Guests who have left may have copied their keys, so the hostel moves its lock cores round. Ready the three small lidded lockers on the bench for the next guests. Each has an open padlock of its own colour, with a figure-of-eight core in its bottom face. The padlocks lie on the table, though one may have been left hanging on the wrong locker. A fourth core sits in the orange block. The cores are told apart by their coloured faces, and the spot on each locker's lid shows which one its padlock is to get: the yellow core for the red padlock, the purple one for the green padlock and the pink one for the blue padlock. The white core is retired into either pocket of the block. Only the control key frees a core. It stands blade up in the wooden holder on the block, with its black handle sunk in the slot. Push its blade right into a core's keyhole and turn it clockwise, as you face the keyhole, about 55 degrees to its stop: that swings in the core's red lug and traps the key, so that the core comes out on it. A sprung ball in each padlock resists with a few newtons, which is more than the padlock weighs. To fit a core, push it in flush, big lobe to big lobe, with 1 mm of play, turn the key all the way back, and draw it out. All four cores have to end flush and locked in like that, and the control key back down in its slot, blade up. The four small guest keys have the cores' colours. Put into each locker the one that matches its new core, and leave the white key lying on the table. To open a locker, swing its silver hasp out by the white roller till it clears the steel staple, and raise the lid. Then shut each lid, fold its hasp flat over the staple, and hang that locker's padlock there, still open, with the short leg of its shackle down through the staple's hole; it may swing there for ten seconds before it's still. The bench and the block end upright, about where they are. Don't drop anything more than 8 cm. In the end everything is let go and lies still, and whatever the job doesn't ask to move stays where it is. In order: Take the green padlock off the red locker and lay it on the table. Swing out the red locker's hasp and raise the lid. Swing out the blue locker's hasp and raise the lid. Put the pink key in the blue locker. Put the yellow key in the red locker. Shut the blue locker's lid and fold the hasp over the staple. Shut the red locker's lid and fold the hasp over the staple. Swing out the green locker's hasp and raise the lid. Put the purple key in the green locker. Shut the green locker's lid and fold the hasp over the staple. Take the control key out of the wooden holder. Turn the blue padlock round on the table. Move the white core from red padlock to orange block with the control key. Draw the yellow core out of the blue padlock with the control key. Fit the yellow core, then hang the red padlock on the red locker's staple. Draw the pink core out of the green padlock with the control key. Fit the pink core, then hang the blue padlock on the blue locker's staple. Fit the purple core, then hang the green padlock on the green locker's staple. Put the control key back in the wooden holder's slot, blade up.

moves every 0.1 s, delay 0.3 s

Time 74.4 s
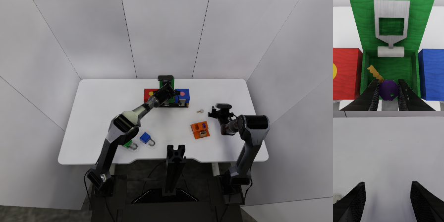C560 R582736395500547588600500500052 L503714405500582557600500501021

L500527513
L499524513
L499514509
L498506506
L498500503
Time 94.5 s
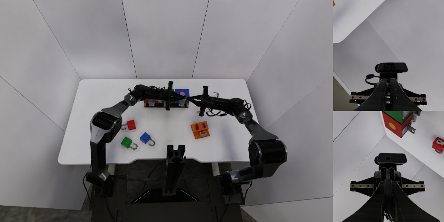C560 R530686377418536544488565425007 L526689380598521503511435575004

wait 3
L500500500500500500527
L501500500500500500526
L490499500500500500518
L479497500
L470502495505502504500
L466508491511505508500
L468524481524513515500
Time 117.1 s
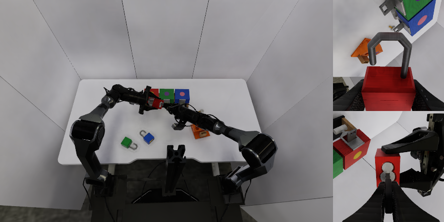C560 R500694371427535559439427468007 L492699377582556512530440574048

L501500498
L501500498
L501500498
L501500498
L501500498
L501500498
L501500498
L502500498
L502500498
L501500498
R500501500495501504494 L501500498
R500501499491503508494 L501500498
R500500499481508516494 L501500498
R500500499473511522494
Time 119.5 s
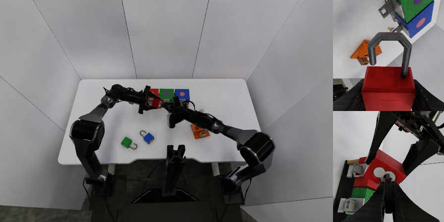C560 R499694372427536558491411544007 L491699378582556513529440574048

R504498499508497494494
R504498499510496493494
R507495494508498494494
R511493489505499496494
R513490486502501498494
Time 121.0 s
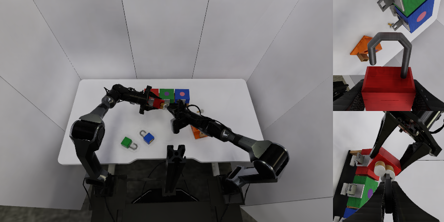C560 R505689364432539562483409538007 L492698377583555512529439574048

R507495499 L501502496
R506495500 L501501496
R504497501 L501501496
R503498501 L501501497
R502500501 L501501498
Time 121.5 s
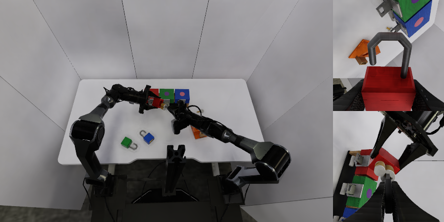C560 R506688363432538562483409537007 L492699378582555514528440575048

L501501498
hold
hold
hold
hold
hold
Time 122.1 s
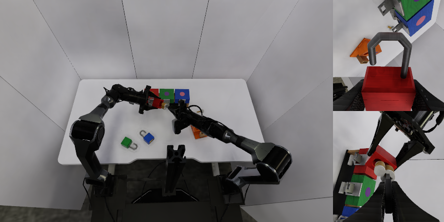C560 R506687363432537563484408537007 L492699377582555513529440575048

R508497493 L491508500498499503490
R516493487 L483515500496498507490
R522496488490508503494 L466530499490495513490
R524501493482515506494 L453541498486492519490
R526511497472524511494 L442551497483488523490
R527516499466530514494 L437557495481485525490
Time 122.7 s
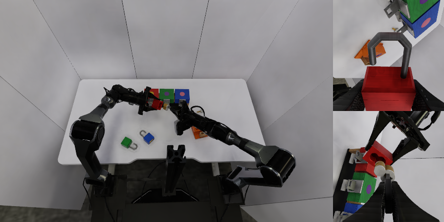C560 R510686361432538563484409538007 L490701376580559511532443576048

R526517498465535518494 L436560495482482526490
R525515498467538519494 L436561497484481526490
R525514498470539520494 L436559499486483524490
R525515497471540521494 L436556500486486521490
R526517497473542522494 L446547500489490516490
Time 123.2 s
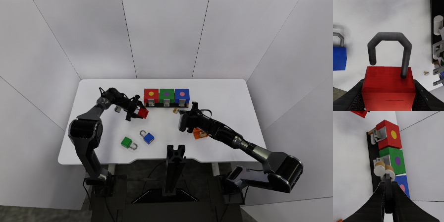C560 R522692359451556567518432571007 L468721372556583503533474591048

R526519498475543522494 L458538499491493512490
R526522498476544521494 L475529502496496507490
R525524499477544520494 L487524504499497504490
R525528500477544520494 L493521505501498502490
R526530500477545519494 L495520504
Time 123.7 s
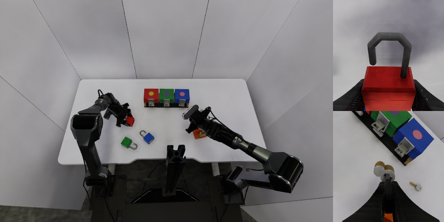C560 R533699358473571565574472561007 L448741369536593493524498597048

R525531499477545519494 L496515503
R524531497477545519494 L496509503
R522530496477544519494 L497504503
R519529495476544519494 L497503503
R513527496479538517494 L497503503
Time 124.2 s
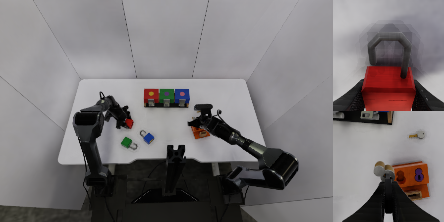C560 R545709357489584553599509506007 L446748370533594492523500597048

R509525497482532515494 L497503503
R503525501489519509494 L497502502501499500517
R499526505494509504494 L498502501500499500516
R497519505497502501494 L496491501500499500513
R498513503 L494480501
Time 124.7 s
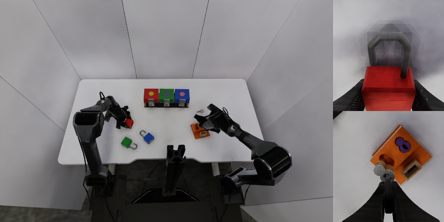C560 R552720355492594533581525448007 L446748370533594493522499598049

R499508500 L501471496500503501500
R499507499 L509465492499506501500
R499506499 L529469477499515501500
R499506499 L547475463499522501500
R499505499 L559476454499529501500
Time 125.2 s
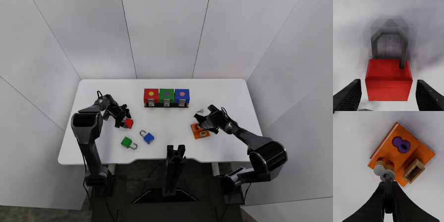C560 R552724357491595531578526443007 L445743370534594494522498598063

R499503499 L561476449499532502500
L550482456499529502500
L540489463498525502500
L524504475498515502500
L512514485499508502500
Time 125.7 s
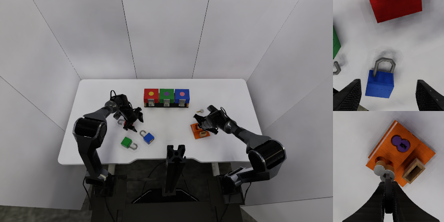C560 R551725357491595529578525442007 L466733357531594484552497585063

L504513492500504502500
L500510496500503502500
L500505498
L500503498
L500502498
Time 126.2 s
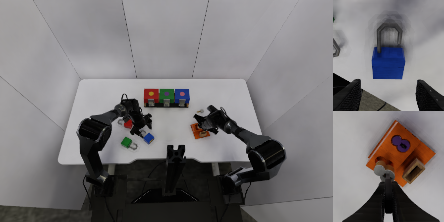C560 R551725357491595529578525442007 L475734350527594478565499576063

L499502498
L499502499
hold
hold
hold
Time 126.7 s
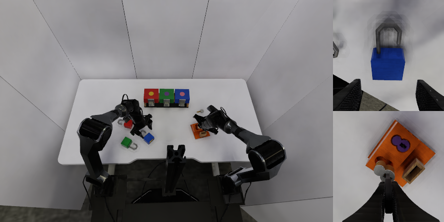C560 R551725357491595529578525442007 L475734349526594478566499575063

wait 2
R499502500 L502509498
R497504501500499499494 L504518496
R497505502 L506527494
R497505502500498500494 L508531494
R499506504 L508529495
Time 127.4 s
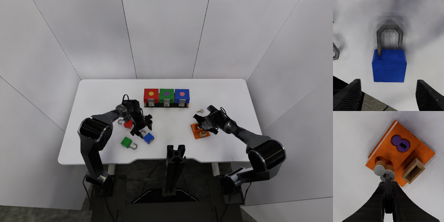C560 R551725357491595529578525442007 L475735349525594478566500575063

R500507504501500500494 L508526496
R500505503 L506516498
R501502502 L504507499
L503501500
L503500500
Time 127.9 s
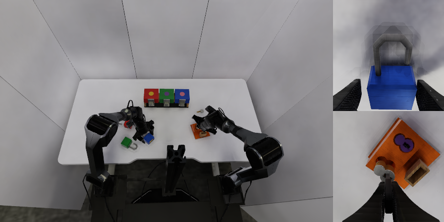C560 R550728357491595529579524444007 L476748347524595478568500574063

L503500499
L503500499
L502500499499499499460
L501500499499499499460
L500500500500499500460
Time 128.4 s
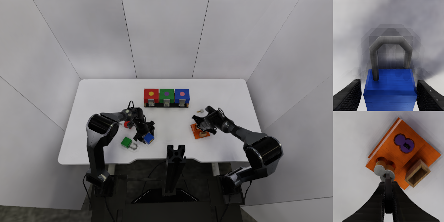C560 R550729358491595529579524444007 L477749347524595478567500574063

L500500500500500500460
L500500500500500500460
L500500500500500500460
L500492500
L500484500
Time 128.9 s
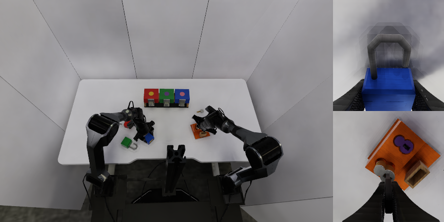C560 R550729358491595529579524444007 L478749347525594478567500574048

L500478499
L500473500
L500478501
L500484503
L500489504
L500491504
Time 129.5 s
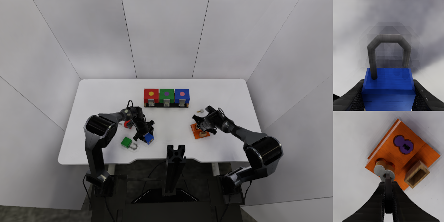C560 R550729358491595529579524444007 L477745346525594477566501575048

L500491504
L500491504
L500492504
L501495502
L500498501
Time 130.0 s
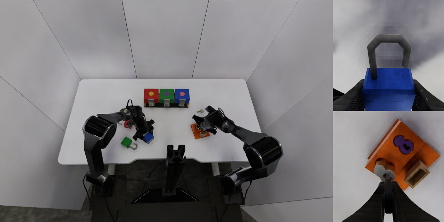C560 R550729358491595529579524444007 L477744345525594477566501575048

hold
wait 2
R499506502
R499512504
R498517505500499499494
R499519504
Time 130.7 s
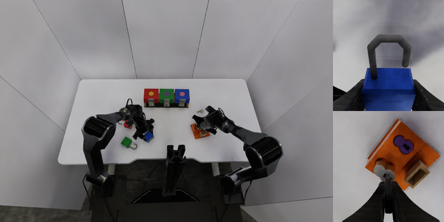C560 R550729358491595529579524444007 L477742346525594478567500574048

R498516505
R499513504
R499508503
R500504501
hold
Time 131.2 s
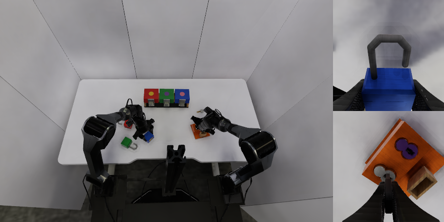C560 R550735360492595529580523444007 L477742346525594478567500574048

hold
R500501500501493498494
R499501500502487496494
R499501500503473491494
R499500500503462487494
R498500500504452484494
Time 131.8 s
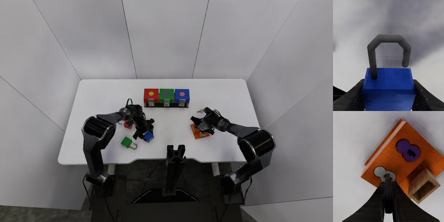C560 R550736360492595529581523447007 L477742346525594478567500574048

R498500500505447482494
R498501500505448482494
R498501500505451483494
R498501500504462487494
R498501500503472491494
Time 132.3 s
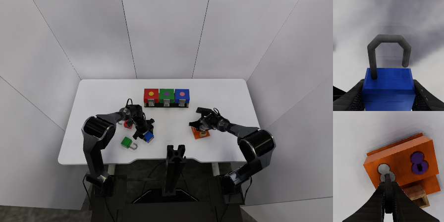C560 R550736360492595529600508498007 L477742346525594478567500574048

R498501500501484495494
R498501500501491498494
R498500500500500501494
R499500500500507503494
R499500500499512505494
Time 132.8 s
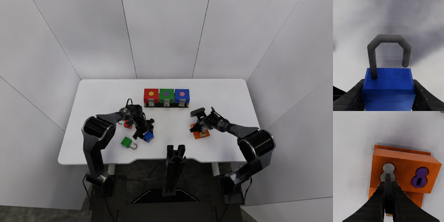C560 R550737360493596529592495539007 L477742346525594478567500574048

R499500500499515506494
R498487499501511505494
R497474499502506504494
R499471493501502502494
R501473490499501501494
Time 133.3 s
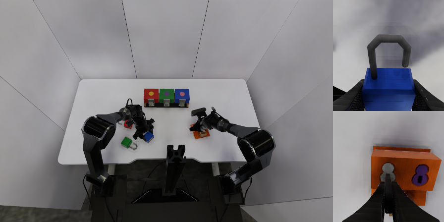C560 R550736360493595529596498529007 L477742346525594478567500574048

R500482493
R500490494
R499495496
R498495497
R498495497
